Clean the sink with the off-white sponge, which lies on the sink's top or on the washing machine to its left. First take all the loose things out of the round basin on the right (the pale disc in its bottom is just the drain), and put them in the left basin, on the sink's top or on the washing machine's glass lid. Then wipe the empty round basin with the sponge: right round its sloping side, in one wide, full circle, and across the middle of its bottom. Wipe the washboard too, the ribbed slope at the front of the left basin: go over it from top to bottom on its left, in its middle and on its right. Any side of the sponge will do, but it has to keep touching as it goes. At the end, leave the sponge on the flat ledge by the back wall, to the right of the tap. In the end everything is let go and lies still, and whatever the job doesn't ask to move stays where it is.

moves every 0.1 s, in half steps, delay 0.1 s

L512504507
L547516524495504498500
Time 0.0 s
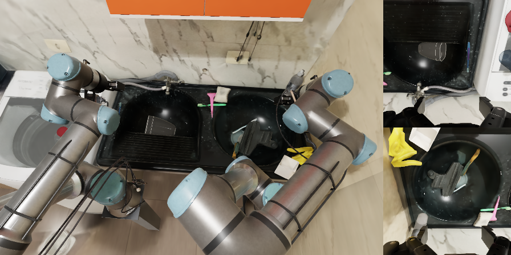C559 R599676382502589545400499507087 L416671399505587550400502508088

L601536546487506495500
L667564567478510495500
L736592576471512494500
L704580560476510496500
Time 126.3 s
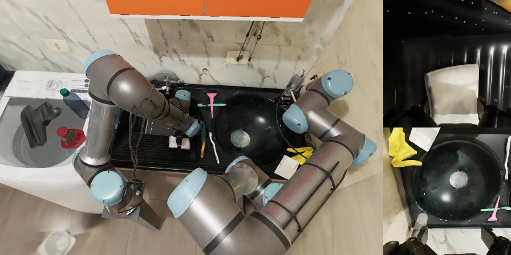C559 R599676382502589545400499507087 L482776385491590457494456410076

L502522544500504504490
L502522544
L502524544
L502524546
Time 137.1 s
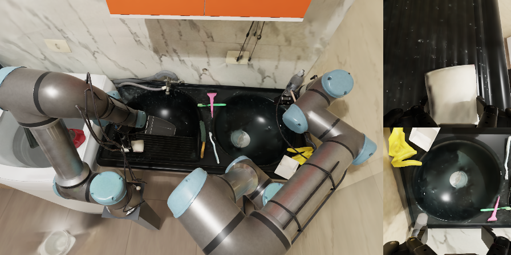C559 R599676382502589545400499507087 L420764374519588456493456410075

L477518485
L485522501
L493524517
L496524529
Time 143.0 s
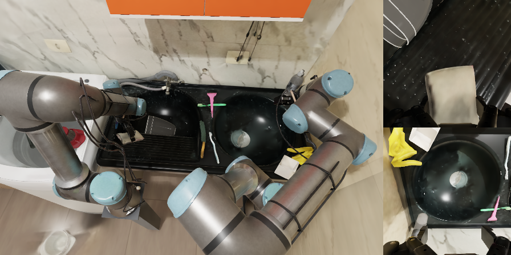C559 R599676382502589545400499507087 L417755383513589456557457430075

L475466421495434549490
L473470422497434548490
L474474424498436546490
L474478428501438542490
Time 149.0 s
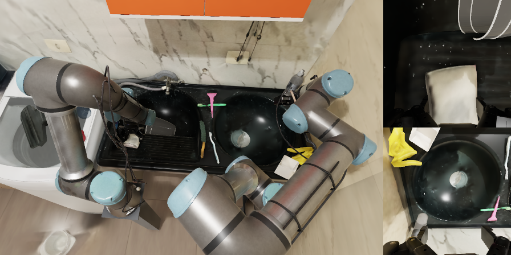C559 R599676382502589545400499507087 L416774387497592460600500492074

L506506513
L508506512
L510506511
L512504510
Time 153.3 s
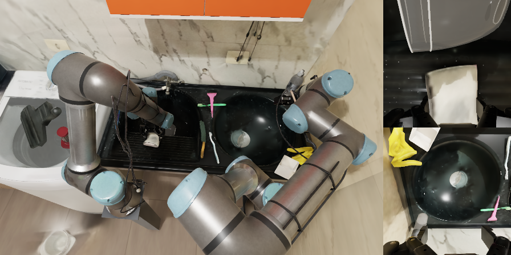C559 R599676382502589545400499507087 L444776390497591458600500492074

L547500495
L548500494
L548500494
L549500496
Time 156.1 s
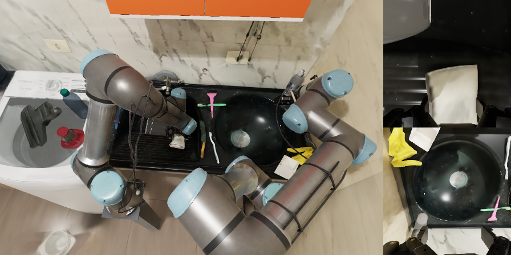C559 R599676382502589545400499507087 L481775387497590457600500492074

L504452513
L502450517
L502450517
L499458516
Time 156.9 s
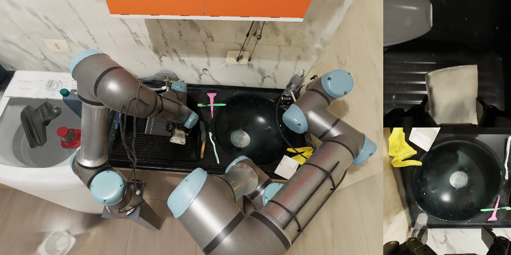C559 R599676382502589545400499507087 L482767389497590457600500492074

L499496503
L499496503
L499498503
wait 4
L501500502
L502498508502494504490
L504496518505488506490
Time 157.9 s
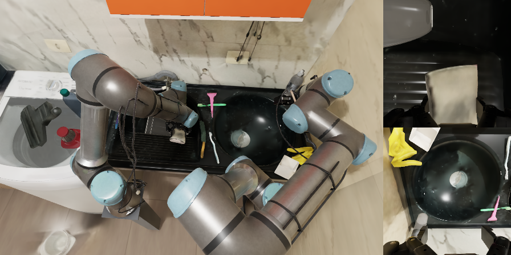C559 R599676382502589545400499507087 L482766390497590457600500492074

L509494531510480511490
L512490543515470513490
L516486559521462516490
L519482571525454519490
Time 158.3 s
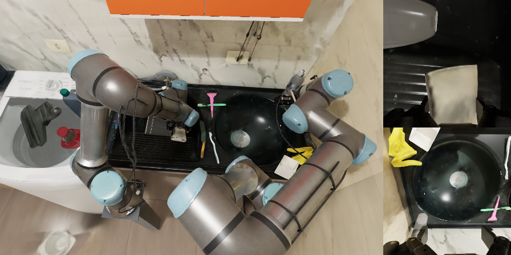C559 R599676382502589545400499507087 L482765393496592460600504500074

L523476582529446519490
L527470591532438520490
L531464599536432518490
L532458605537426517490
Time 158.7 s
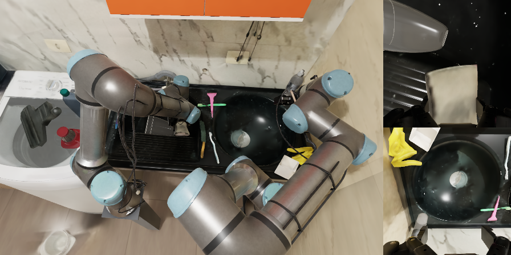C559 R599676382502589545400499507087 L485762403496595470597511522073

L534452610539420516490
L533446613540416514490
L534442615540414509490
L534436615541412506490
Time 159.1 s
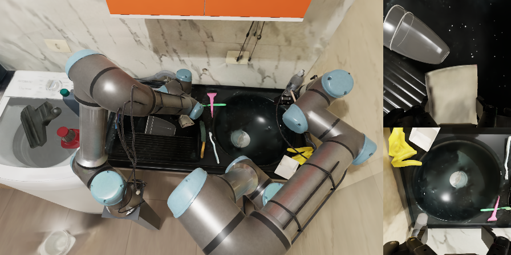C559 R599676382502589545400499507087 L488757416496599485584511554073

L533432613541412502490
L533430608541414498490
L531428603539416494490
L530428597537420493490
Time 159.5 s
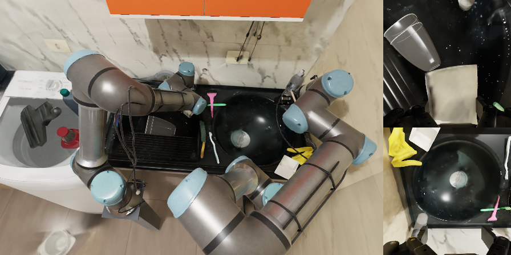C559 R599676382502589545400499507087 L492749430497600501559501581073

L526430590533424490490
L524434580530432489490
L521440570528440489490
L518448558523448489490
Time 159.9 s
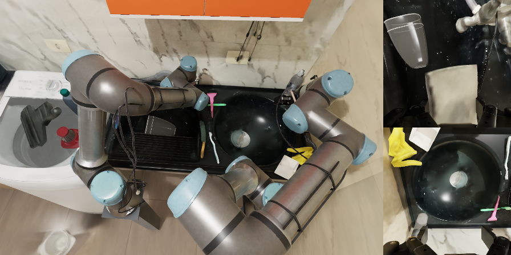C559 R599676382502589545400499507087 L495741441498599515530486594073

L514458547520458490490
L511468532514470493490
L508480521509482496490
L506488513505490497490
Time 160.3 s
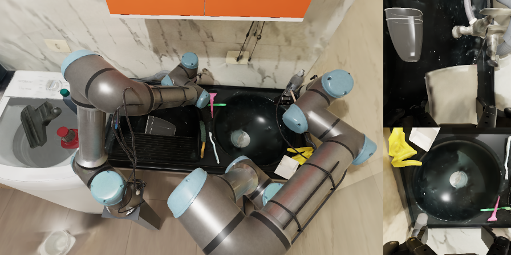C559 R599676382502589545400499507087 L497736447498597523511477597073

L505494506
L504496503
L504498500
hold
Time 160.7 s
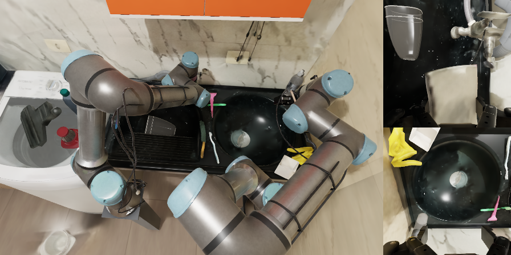C559 R599676382502589545400499507087 L497735449498597525508476597073

hold
hold
hold
hold
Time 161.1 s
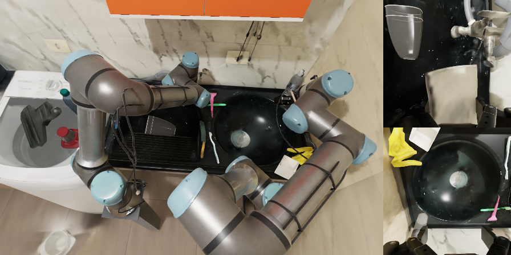C559 R599676382502589545400499507087 L497735448498597525508475597073

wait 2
L506508504
L515516508
L521524512
L527534514
L529536514
L530538516498500501460
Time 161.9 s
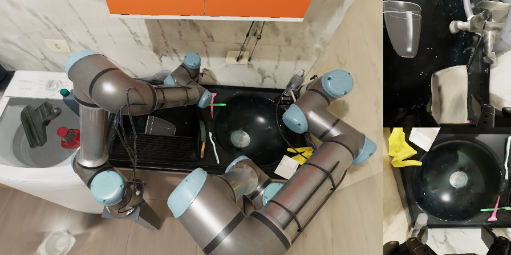C559 R599676382502589545400499507087 L500737450498597525508475597067

L532538515498500501460
L532538515498500501460
L500500500500500500460
L500500500500500500460
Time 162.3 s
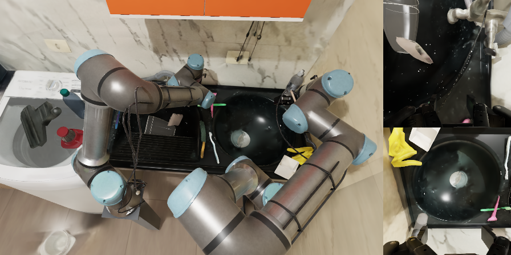C559 R599676382502589545400499507087 L503740452498597525508476597050

L494494496500500500460
L495496498500500500460
L496500500500500500474
L497502499500500500487
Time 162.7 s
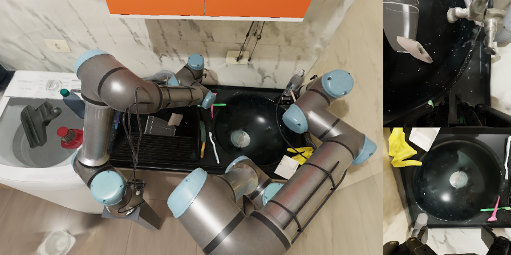C559 R599676382502589545400499507087 L504740451498597525508475597011

L497502499500500500491
hold
hold
hold
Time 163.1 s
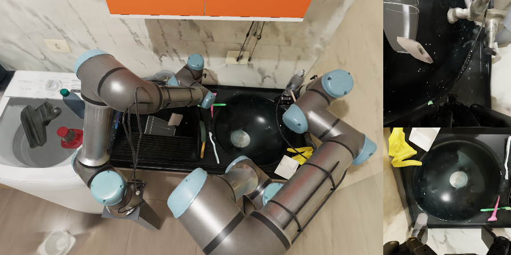C559 R599676382502589545400499507087 L503740451498597525508475597001

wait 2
L497502499499496498500
L489508492496488497500
L477516485494474492500
L462528472489460487500
L447538461485444483500
L436544451482428478500
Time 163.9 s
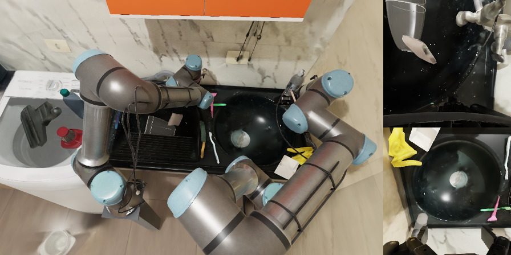C559 R599676382502589545400499507087 L501742450499597522498478597001

L426550441479416475500
L423552433476408474500
L419552426474402475500
L422550423472402476500
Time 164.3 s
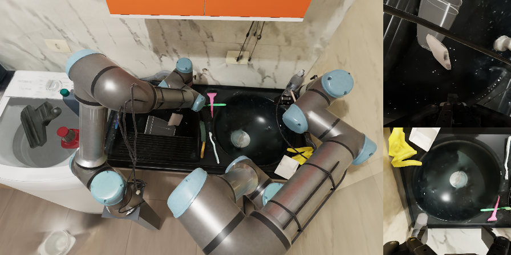C559 R599676382502589545400499507087 L491749442503599513460489591001

L424546424471404478500
L432542426473410482500
L440536433474418484500
L452528443479432488500
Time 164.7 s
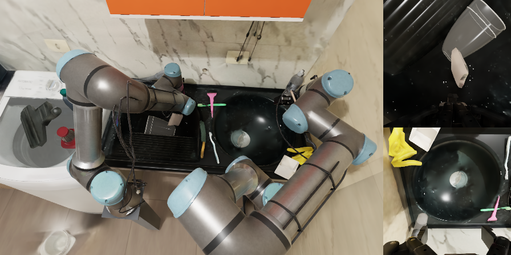C559 R599676382502589545400499507087 L483753434508600505431502572001

L464520458484450490500
L477512471488468495500
L488506484494482496500
L494504492497490499500
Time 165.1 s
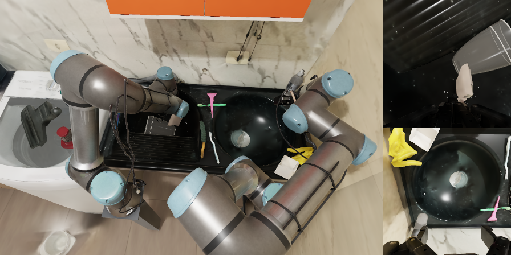C559 R599676382502589545400499507087 L478756428512599500416510554001

L498502496
hold
hold
hold
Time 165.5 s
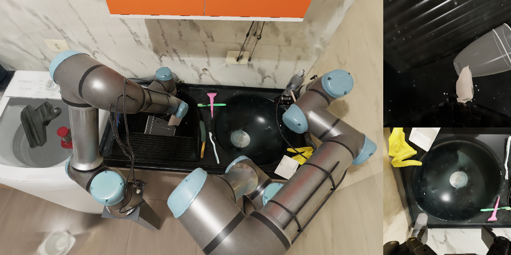C559 R599676382502589545400499507087 L478757428512599500415511551001

hold
L493504508500500500540
L486510516500500500540
L479516521500500500540
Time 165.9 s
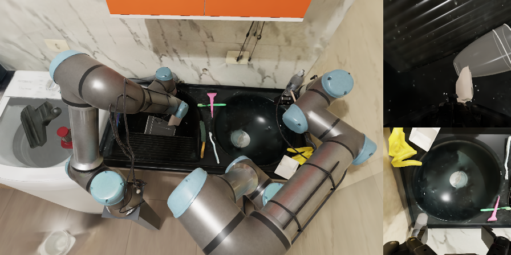C559 R599676382502589545400499507087 L477757428512599500415510551001

L474520528500500500540
L470524530500500500540
L469524533500500500535
L469524533500502500522
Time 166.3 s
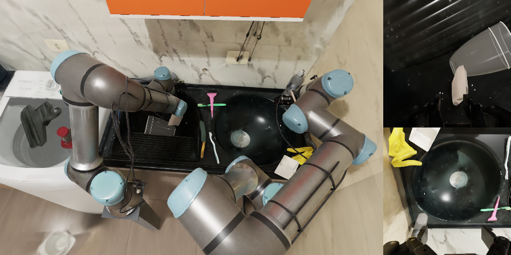C559 R599676382502589545400499507087 L475759431512599500414510551041

L470524530500502500522
L477530525499500498513
L483536520
L489542514
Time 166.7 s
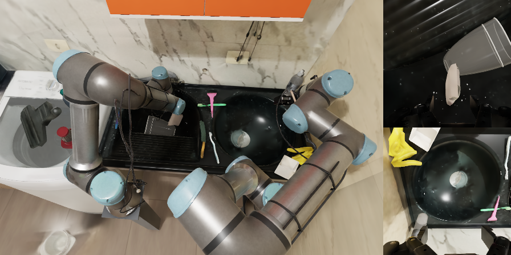C559 R599676382502589545400499507087 L471761434512599500415510551063

L493546512
L495542509
L499540507
L500540504
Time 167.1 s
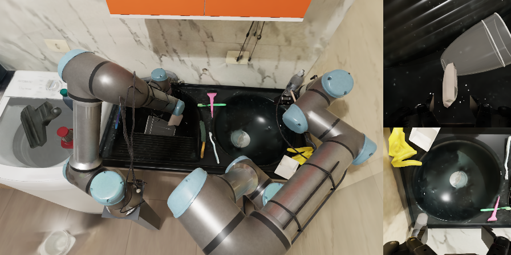C559 R599676382502589545400499507087 L470766436512599500415511551063

L502538504
L503536501
L503534501
L503532501
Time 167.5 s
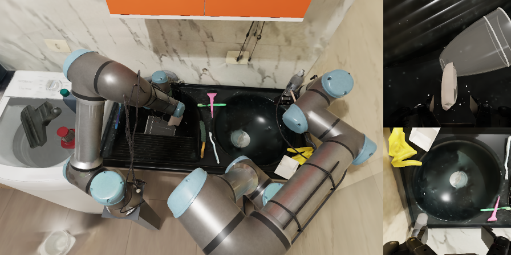C559 R599676382502589545400499507087 L470771436512599500415511551063

L504530500
L504526500
L504524500
L504520500
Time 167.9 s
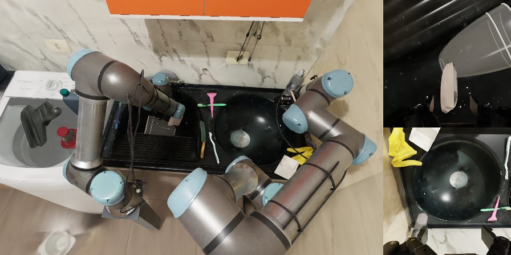C559 R599676382502589545400499507087 L471774436512599500414511551063

L504518498
L502518499
L502516499
L502516499
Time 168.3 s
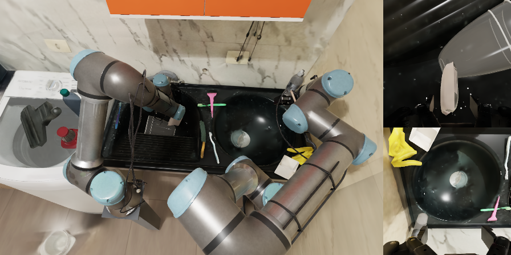C559 R599676382502589545400499507087 L471776436513599500414511551063

L502514499
L502514499
L502512499
L503512501
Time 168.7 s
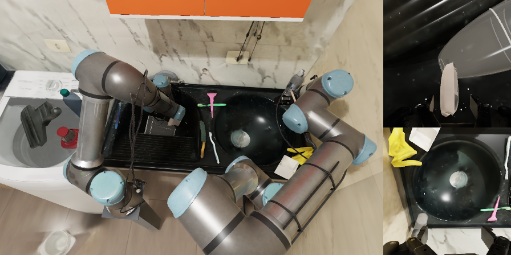C559 R599676382502589545400499507087 L471778436512599500414511551063

L503510501
L503510501
L503510501
L502510499
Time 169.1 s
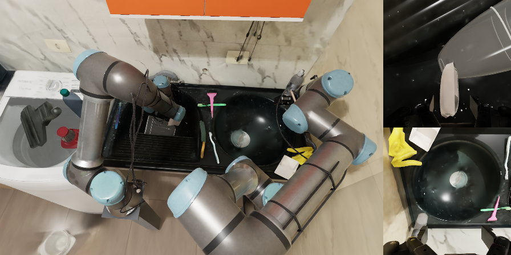C559 R599676382502589545400499507087 L471779436512599500414511551063

L502510499
L502510499
L502512499
L502510499
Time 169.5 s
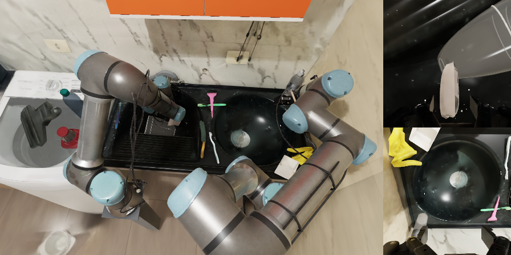C559 R599676382502589545400499507087 L471779436513599500414511551063

L502508499
L502506499
L502504499
hold
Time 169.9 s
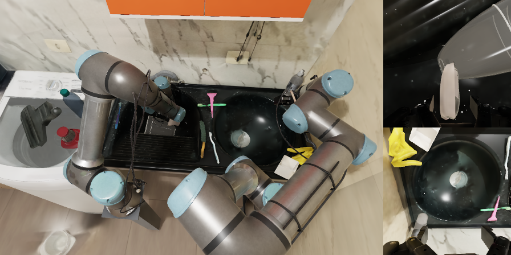C559 R599676382502589545400499507087 L471780436512599500414511551063

hold
hold
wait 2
L500500500501502502460
L500500500501502502460
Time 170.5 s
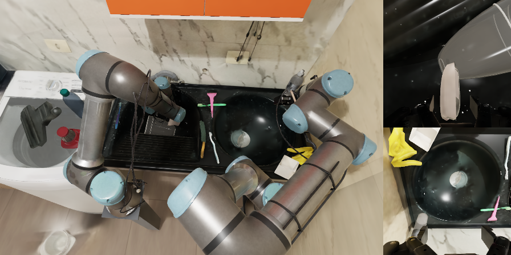C559 R599676382502589545400499507087 L472781436513599500415511551063

L500500500501500502460
hold
L498500501500500500460
L498500501500500500466
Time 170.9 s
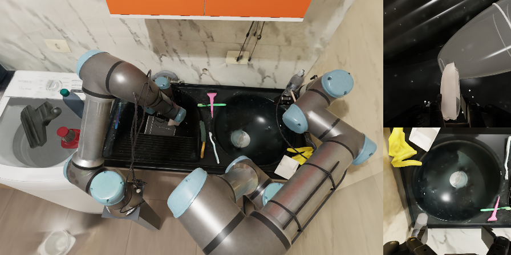C559 R599676382502589545400499507087 L472781436512599500415510551029

L500500500500500500478
L500500500500500500478
L500500500500500500479
L500500500500500500479
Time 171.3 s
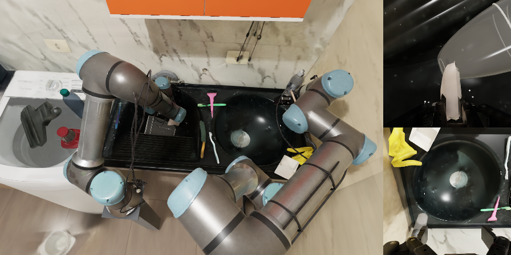C559 R599676382502589545400499507087 L472781436512599500415510551021

L500500500500500500479
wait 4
L502488499
L503476496
L504464496
L508456494
L508452494
L510452493
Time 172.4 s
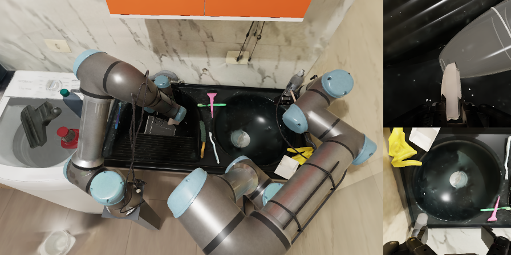C559 R599676382502589545400499507087 L472777436512599500415510551021

L510452493
L507452492
L509454491
L510454488
